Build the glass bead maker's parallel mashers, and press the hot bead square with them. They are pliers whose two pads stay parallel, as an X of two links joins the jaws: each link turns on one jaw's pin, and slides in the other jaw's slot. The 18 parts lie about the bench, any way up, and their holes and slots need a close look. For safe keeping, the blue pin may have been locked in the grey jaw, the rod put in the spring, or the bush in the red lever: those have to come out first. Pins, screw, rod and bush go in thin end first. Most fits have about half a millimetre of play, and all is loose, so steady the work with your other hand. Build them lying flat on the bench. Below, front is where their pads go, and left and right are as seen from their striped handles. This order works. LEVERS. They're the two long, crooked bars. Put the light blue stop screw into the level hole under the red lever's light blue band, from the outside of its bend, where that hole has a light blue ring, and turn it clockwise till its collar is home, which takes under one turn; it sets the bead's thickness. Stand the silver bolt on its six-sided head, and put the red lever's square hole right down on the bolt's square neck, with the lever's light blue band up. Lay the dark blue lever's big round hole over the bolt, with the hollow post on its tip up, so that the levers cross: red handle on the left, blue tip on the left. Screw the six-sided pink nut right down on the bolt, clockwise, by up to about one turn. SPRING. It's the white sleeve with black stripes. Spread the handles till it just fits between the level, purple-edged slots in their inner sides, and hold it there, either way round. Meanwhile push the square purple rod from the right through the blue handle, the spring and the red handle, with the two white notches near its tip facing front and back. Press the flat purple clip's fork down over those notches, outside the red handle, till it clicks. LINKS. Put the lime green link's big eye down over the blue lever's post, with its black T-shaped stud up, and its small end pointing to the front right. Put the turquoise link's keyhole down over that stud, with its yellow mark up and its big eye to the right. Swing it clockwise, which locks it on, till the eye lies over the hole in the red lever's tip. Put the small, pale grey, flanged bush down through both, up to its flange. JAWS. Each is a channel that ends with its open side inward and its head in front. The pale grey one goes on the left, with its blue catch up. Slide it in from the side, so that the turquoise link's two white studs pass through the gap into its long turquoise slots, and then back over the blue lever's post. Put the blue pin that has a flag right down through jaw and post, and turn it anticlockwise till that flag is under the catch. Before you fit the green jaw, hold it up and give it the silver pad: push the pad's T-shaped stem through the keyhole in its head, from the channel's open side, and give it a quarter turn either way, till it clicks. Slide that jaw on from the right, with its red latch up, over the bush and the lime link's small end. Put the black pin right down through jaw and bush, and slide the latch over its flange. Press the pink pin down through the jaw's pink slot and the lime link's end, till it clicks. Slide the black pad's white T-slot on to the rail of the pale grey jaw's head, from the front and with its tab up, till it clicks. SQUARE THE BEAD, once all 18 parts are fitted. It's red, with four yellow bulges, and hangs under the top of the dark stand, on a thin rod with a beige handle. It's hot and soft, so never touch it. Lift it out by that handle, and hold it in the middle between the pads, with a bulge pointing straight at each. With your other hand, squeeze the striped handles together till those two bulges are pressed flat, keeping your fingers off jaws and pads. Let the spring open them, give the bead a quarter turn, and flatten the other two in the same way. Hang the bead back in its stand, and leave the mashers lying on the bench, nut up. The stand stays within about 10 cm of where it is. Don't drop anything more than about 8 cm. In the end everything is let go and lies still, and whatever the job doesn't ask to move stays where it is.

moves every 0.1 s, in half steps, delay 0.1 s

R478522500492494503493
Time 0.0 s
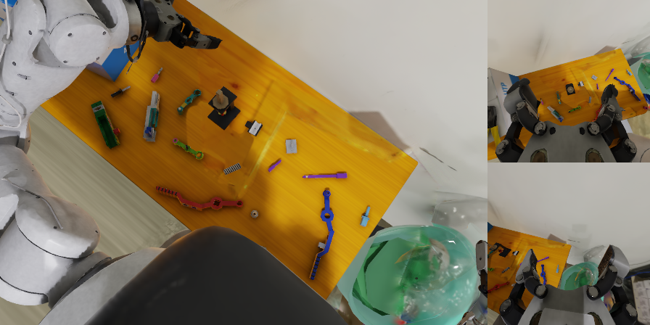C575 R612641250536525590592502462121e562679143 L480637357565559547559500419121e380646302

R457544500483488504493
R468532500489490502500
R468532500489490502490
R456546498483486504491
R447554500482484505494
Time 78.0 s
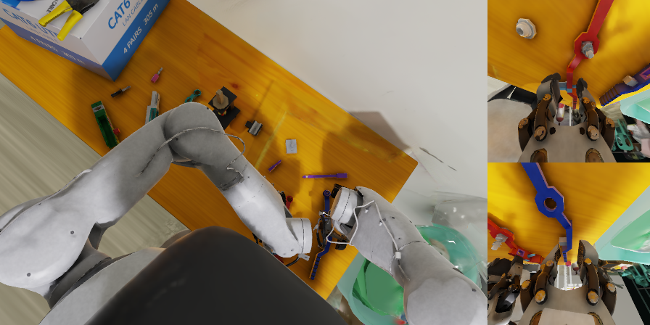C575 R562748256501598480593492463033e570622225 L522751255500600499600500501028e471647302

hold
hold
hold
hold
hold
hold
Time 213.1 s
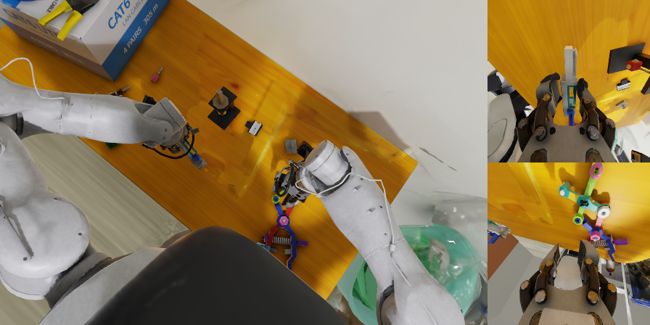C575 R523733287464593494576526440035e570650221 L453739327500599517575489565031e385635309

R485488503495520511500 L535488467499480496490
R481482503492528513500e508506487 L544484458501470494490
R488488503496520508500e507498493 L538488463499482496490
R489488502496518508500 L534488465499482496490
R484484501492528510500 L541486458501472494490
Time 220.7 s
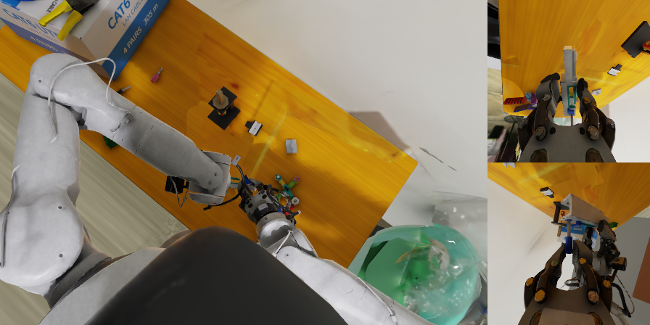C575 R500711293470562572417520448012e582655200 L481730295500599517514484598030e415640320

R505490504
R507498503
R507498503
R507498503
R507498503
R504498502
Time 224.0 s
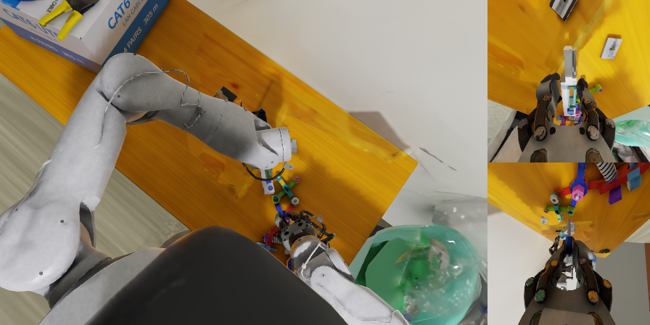C575 R526722272486583553417519448012e589648182 L514742314503599515599495513030e447635318

L521504524503524505490
L508502516502512503490
L508502509501510502490
L508504509501512502490e533470488
L509504511501512502490e540466485
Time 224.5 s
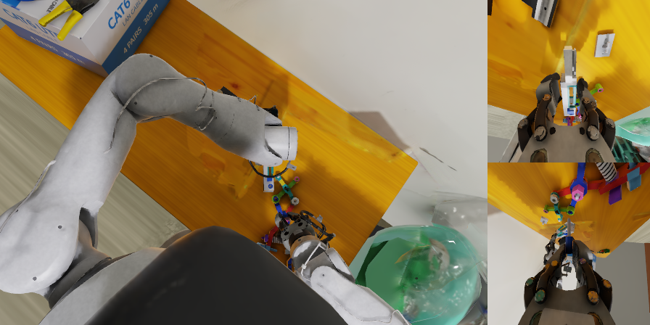C575 R526722272486583553417519448012e589648182 L517744316503599514600497497030e454631316

L507500517504512502490
L509502513502510503490
L510504508501510502490
L508502509501508502490e528480484
L502500506e523480487
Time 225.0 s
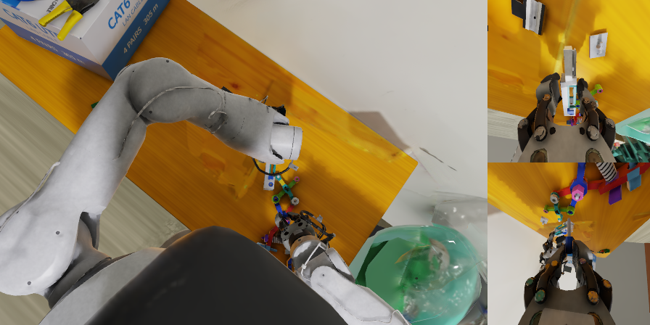C575 R526722272486583553417519448012e589648182 L520745318503599514599498488030e461627314

L499496510
L499500506
hold
hold
hold
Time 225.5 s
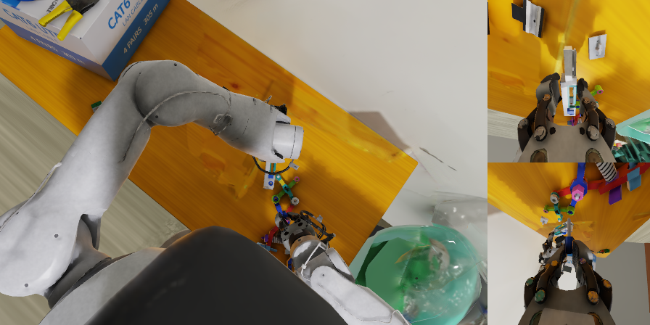C575 R526722272486583553417519448012e589648182 L520745319503599515599499486030e463625312

hold
L500516500
L501532502
L499526498
L499522498
L500522500e515506490
L497524499e515506490
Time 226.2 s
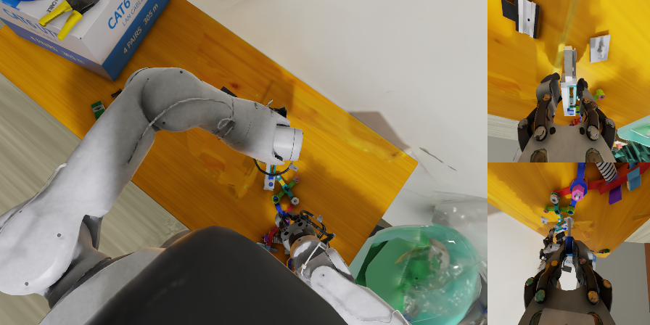C575 R526722272486583553417519448012e589648182 L521750319503599515599499487030e465629311

L497518502
L499514503
L500514500
L500510500
L504504499
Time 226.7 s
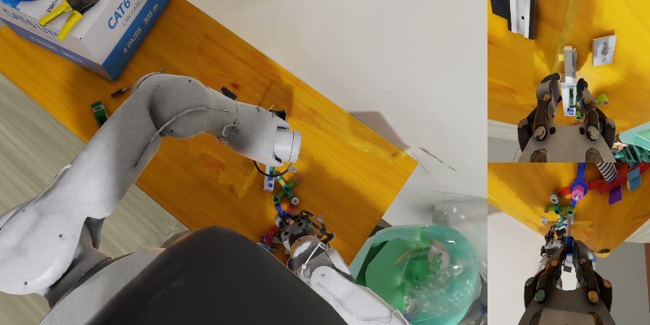C575 R526722272486583553417519448012e589648182 L521754319503599515599499487030e467631309

L511502498e515494490
L511502498e517494489
L506502498
hold
hold
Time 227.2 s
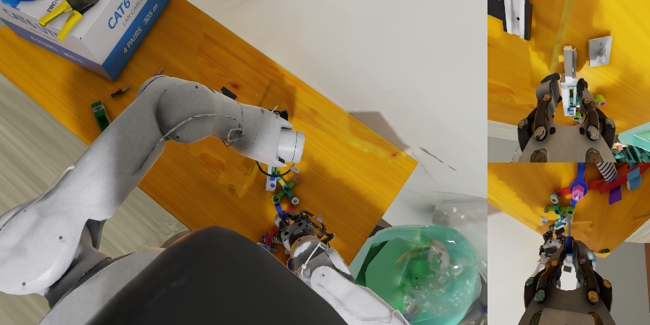C575 R526722272486583553417519448012e589648182 L522754319503599515599499487030e470631307

hold
L507502496
L514502496
L516502494
L516502494
L512502489
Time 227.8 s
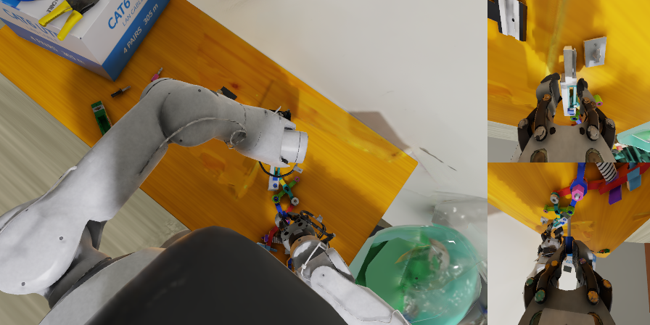C575 R526722272486583553417519448012e589648182 L525754319503599515599499486030e471631306

L507502486
L502502482e512492492
L500502478e512490492
L496502479
L494502480
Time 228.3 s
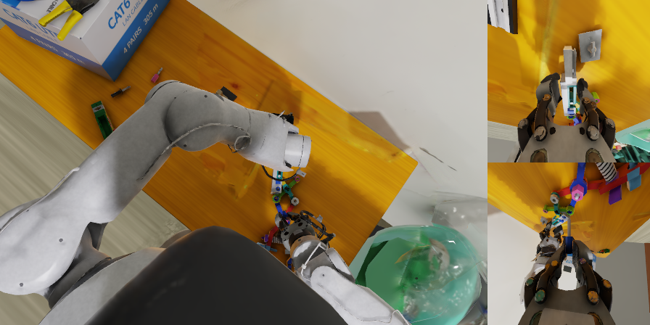C575 R526722272486583553417519448012e589648182 L526754316503599515599499487030e473631305

L496502479
L496502476
L498502482
L496502483
L497502481
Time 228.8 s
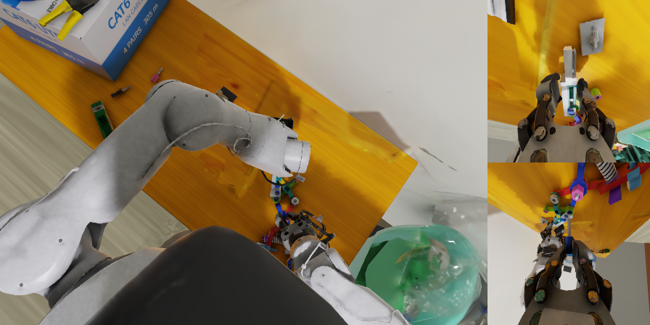C575 R526722272486583553417519448012e589648182 L526754313503599516599499487030e473630305

L497502481e509492492
L498502482e509492492
L496502483
L496502486
L497502488
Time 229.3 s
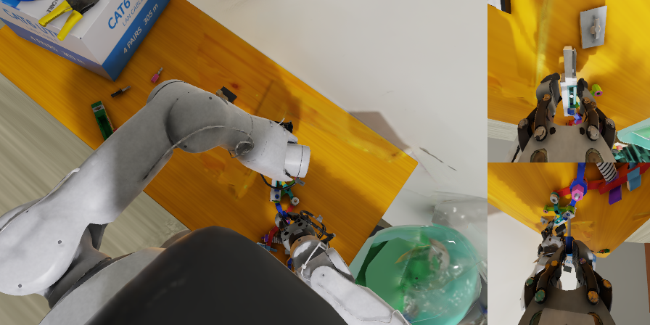C575 R526722272486583553417519448012e589648182 L525754310503599516599499487030e474629304

L496502491
L497502492
L498502494
L498502494
L498502494
L498502494
L498502494
L498502494
L499502496
